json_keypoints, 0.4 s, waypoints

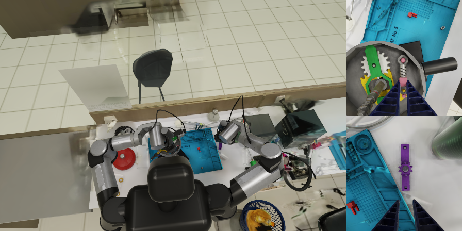R 381 -385 106, 24 -9 -97, -36 -93 0, 23. L 344 -52 221, 13 -31 -94, -93 -38 -1, 12. Camera -83 -35 1323, 50 -3 -86, -11 -99 -2
{"right": {"points": [352.8, -374.1, 222.4, 389.2, -365.1, 106.4, 373.6, -405.1, 106.3]}, "left": {"points": [327.8, -14.8, 334.1, 329.1, -58.2, 221.1, 358.3, -46.4, 221.3]}}

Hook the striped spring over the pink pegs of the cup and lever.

{"right": {"points": [352.8, -374.0, 222.4, 389.3, -364.6, 106.4, 373.4, -405.4, 106.3]}, "left": {"points": [325.1, -7.6, 334.5, 331.4, -48.8, 221.5, 350.0, -41.4, 221.6]}}
